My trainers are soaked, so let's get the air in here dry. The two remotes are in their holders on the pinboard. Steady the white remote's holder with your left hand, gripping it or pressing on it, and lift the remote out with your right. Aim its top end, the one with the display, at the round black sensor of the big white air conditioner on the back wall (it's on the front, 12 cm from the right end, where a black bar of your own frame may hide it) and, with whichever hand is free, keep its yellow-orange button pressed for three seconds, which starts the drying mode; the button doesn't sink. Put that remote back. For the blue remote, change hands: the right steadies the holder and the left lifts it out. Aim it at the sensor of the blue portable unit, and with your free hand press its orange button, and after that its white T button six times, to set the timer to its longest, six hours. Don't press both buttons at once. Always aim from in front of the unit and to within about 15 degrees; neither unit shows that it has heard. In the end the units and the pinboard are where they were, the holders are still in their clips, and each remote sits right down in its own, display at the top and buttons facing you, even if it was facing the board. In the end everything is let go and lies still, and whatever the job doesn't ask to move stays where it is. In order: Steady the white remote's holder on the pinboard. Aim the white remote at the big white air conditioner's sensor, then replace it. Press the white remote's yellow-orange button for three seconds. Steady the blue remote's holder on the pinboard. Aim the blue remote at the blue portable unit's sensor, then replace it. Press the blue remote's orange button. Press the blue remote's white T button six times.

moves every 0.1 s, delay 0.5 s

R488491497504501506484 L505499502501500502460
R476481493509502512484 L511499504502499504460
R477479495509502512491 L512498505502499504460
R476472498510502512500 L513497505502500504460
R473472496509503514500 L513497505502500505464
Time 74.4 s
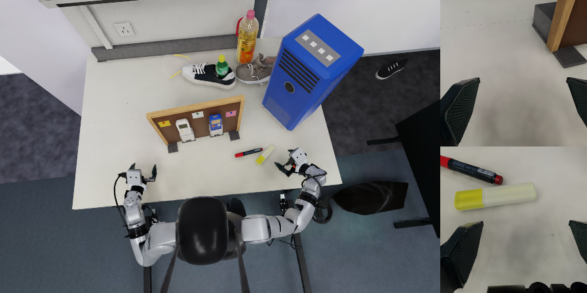C572 R564742319445556561576504565082e563709252 L419735310506535594600502493082e432721225

R472475494508503514500 L514498506502500504480
R471472495507503513500 L515497506503500505500
R470472495505503512500 L516496506503500505500
R466472493503504513500 L517496507504500505500
R477480495502502508500 L512497505503500503500
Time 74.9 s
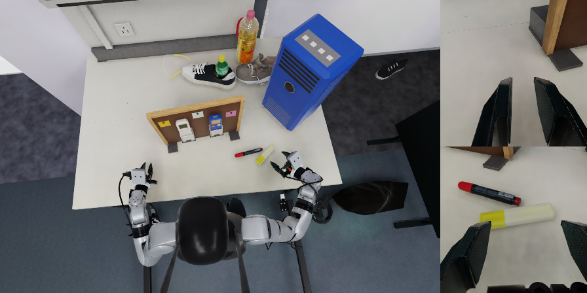C572 R554735316439540568577510563067e562713245 L424735311503532595600506495002e434722225

R477482495500502507500 L512497505504501502500
R474481496498503507500 L514496505504501503500
R465477494497503509500 L517496506505501503500
R473484495498502506500 L514497505504501502500
R472485496498501504500 L515496505505502501500
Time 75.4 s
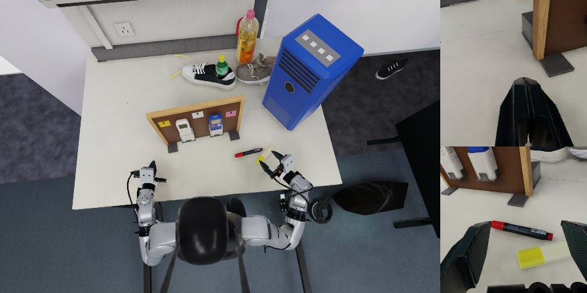C572 R541724315437523574577519561067e558717239 L429734314501529596599511496000e437724226

R469485498497501503500 L516496506506502501500
R461481497496500503500 L518497506507502501500
R471489496496500502500 L514498505505502501500
R470492496497499500500 L514498505505503499500
R467492500498500498500 L516498505506504498500
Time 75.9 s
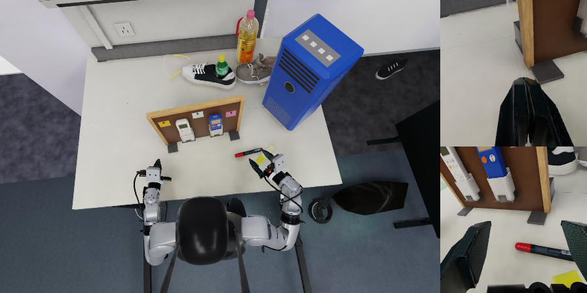C572 R531716315439519577578526556067e555719239 L434733315501523597599514495000e440725226

R458489500 L519497505507504497500
R468496497497498498500e497499520 L516497504506504498500
R468499498498499497500e499496518 L516497504506505497500
R464496503500500496500 L517497505506506495500
R455491504502500497500 L519497506507507493500
